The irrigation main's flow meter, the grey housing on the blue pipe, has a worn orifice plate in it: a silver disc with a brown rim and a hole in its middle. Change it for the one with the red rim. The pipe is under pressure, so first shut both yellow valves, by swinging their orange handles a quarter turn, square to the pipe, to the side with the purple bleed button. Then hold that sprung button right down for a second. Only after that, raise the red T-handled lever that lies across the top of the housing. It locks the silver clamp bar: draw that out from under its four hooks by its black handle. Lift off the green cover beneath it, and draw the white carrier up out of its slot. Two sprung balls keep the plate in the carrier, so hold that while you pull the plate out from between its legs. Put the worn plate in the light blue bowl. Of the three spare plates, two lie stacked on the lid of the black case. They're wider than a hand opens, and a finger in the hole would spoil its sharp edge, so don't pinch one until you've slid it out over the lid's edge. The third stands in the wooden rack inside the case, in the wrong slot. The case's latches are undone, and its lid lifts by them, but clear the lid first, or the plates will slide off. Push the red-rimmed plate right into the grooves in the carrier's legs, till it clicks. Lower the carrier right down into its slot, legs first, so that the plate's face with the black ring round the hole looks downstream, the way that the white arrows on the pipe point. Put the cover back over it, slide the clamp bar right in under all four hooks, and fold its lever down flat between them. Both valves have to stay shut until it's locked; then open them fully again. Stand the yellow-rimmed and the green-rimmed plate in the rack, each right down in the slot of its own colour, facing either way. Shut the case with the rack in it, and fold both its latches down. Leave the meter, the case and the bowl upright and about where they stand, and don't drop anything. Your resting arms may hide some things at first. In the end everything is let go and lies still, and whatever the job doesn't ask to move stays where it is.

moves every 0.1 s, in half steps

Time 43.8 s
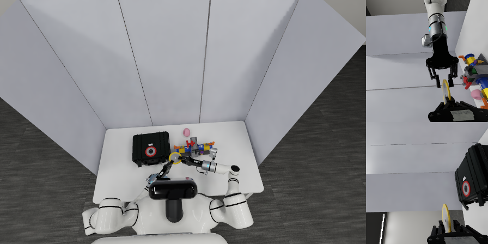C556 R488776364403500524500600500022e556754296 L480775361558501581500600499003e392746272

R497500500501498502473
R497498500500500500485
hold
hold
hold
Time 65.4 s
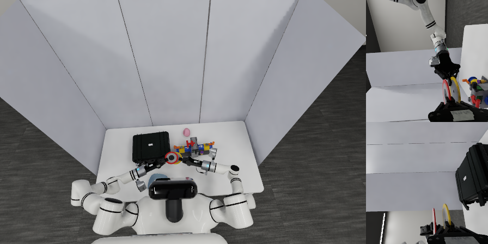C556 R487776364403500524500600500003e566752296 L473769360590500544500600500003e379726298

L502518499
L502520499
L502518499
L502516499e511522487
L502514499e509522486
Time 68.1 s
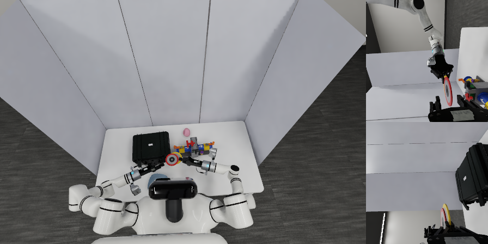C556 R487776364403500524500600500003e566752296 L464771356590500544500600500046e377727293

L482482493500500500517
L489490495500500500510
L496496498
hold
hold
L494504509500494497500e504510492
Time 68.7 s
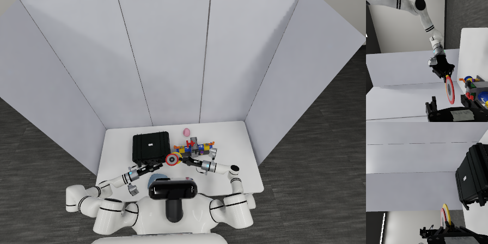C556 R487776364403500524500600500003e566752296 L463770355590500545500600500059e376727291

L480520530502478496500e515536474
L457546554504458495500e534566445
L426576564500438493500e558588423
L393606556494422495500e580592406
L367632528484414499500e599582398
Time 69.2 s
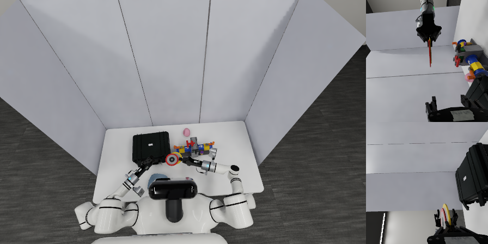C556 R487776364403500524500600500003e566752296 L443787369557498582501600502059e388742275

L356648486477414502500e608564404
L369648450471422501500e607546419
L402624433473438500500e591528441
L444578447482462499500e560514466
L481530477492484499500e525506487
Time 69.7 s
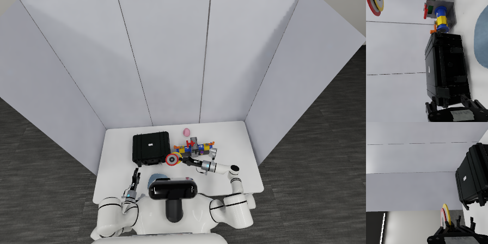C556 R487776364403500524500600500003e566752296 L418816359507517598503599483059e409752259

L498504497
hold
hold
hold
L499504508
L501504519
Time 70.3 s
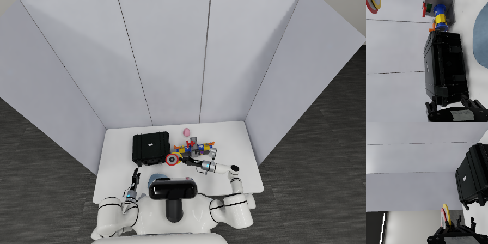C556 R487776364403500524500600500003e566752296 L417816359506517598503598482059e409752259

L502502526
L502502526
L500504527502502499500
L502504526
L503500528
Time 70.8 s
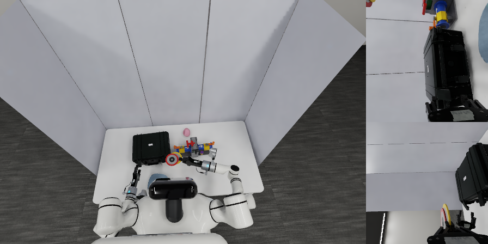C556 R487776364403500524500600500003e566752296 L417817366507517598503598483059e410754265

L502502526
L502504526
L502502526
L504500522
L503502518e494500519
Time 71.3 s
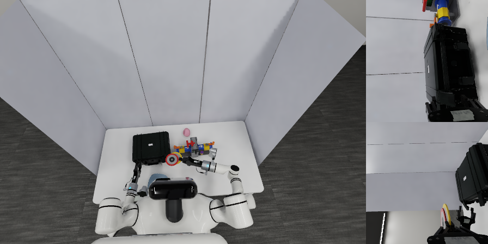C556 R487776364403500524500600500003e566752296 L418818371507517598503598483059e410754270

L503490510499500498462e482494499
L500476507500500500462
L494486499500500500460
L497496500499500498476
L498498501500500500489
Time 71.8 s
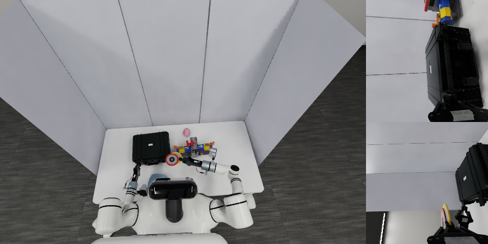C556 R487776364403500524500600500003e566752296 L418816372508517598503598482013e407753268

L498498501502500499492
L500500500502500499492
L500500500500500500493
L500488503
L499476506497500500490
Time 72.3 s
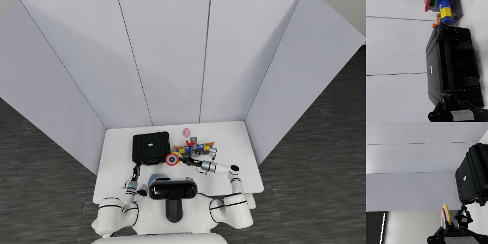C556 R487776364403500524500600500003e566752296 L418814373508518598503598482012e406753267

L499470506
L498470504499500498495
L498474504499500498495
L496474505499500498495
L498472507497500500490
